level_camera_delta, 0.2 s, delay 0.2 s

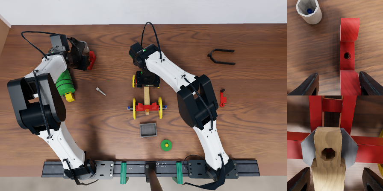R 17 750 315, 1 100 -6, 100 0 2, 54. L -299 733 441, 11 86 50, 97 2 -24, 44. Camera 794, 0 94 34, 100 0 0

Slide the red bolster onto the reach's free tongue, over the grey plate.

R497451496504484502501 L510513493497501499499
